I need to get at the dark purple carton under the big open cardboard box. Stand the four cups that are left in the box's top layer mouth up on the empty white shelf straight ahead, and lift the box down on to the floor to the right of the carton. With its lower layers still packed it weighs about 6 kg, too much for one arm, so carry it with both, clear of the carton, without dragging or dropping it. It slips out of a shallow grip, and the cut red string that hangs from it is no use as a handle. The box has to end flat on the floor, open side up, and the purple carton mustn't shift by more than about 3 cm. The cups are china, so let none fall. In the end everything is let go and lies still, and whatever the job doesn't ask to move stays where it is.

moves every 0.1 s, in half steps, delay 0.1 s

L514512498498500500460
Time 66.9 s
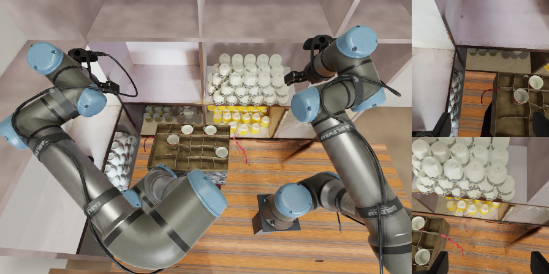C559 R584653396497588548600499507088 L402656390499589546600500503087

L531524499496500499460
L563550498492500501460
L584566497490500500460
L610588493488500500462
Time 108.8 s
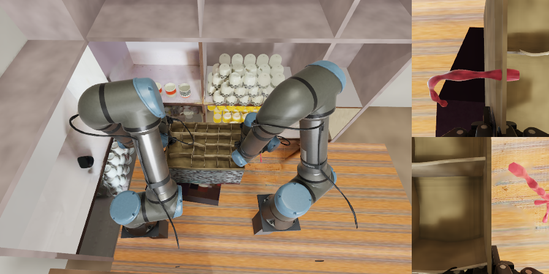C559 R549784391501600500599499488005 L437784400500600499600500492004

R504496503 L505496507
R501498504 L501496506
R502498502 L501496506
R502498502 L503496507
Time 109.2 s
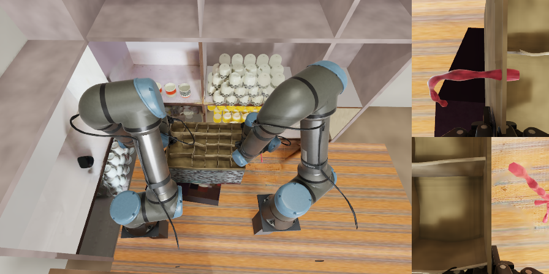C559 R550784391501600500599499488005 L438783401500600499600500492004

R504498503 L503496505
R501498504 L503496507
R501496504 L501496506
R499496504 L501496506
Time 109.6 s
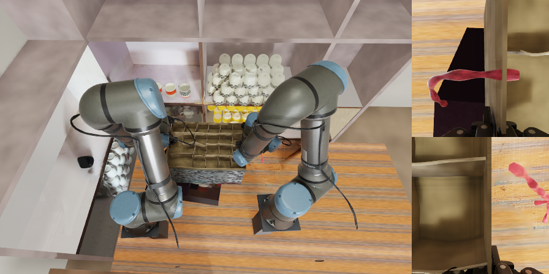C559 R550784391501600500599499488005 L439783401500600499600500492004

R499498504 L499496506
L499496506
L499496506
L499496506
L499496506
L499496506
L499496506
R500498502 L499496506
R502498502 L501496506
R504498503 L503496507
R506498503 L505496507
R508498503 L507496507
R510498504 L509496506
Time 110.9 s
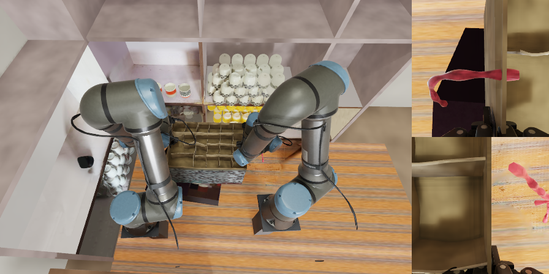C559 R552784391501600500599499488005 L440783401500600499600500492004

R514498504 L511496506
R514498502 L513496506
R516498503 L515496506
R516498503 L515496506
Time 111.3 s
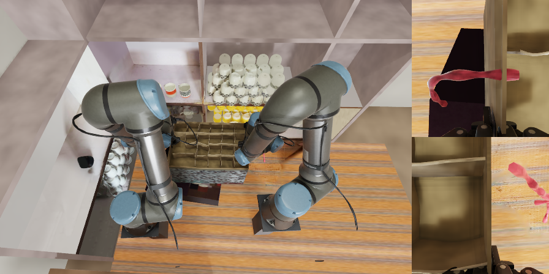C559 R554784391501600500599499488005 L442783401500600499600500492004

R517498505 L517498507
R517498505 L517498507
R518498503 L517498507
R518498503 L517498505
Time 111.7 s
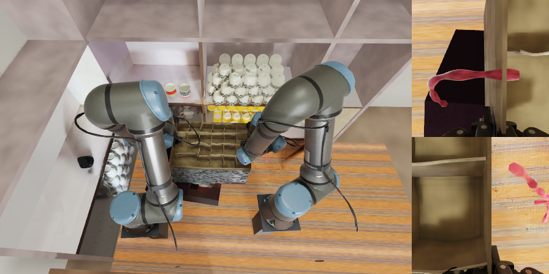C559 R557784391501600500599499488005 L446783401500600499600500492004

R520498503 L517498505
R519498505 L517498505
R518496503 L517498505
R518498503 L517498507
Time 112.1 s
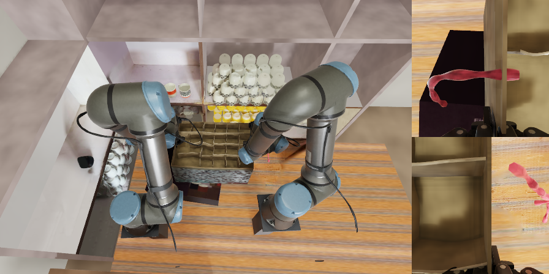C559 R561784391501600500599499488005 L449783401500600499600500492004

R520498503 L517498507
R519498505 L517498507
R518498503 L517498505
R518498503 L517498505
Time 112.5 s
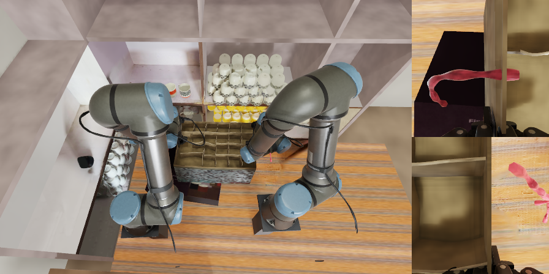C559 R564784391501600500599499488005 L453783401500600499600500492004

R518498501 L517498505
R520498503 L517498505
R520498503 L517500505
R520498503 L517498507
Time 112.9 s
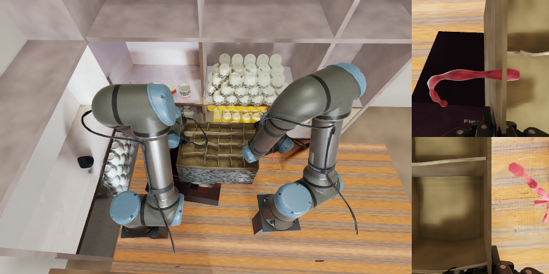C559 R568784391501600500599499488005 L456783401500600499600500492004

R520498503 L517498507
R520498503 L517498507
R520500503 L517498505
R518500503 L517498505
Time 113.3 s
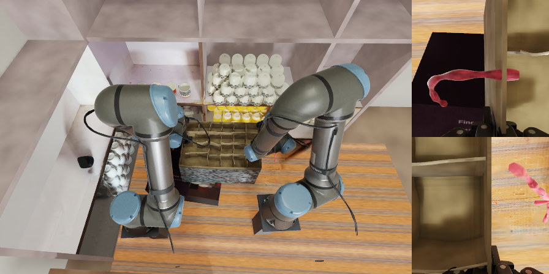C559 R571784392501600500599499488005 L460783401500600499600500492004

R520498503 L517498505
R520498503 L519498507
R520498503 L519498507
R518500503 L517498507
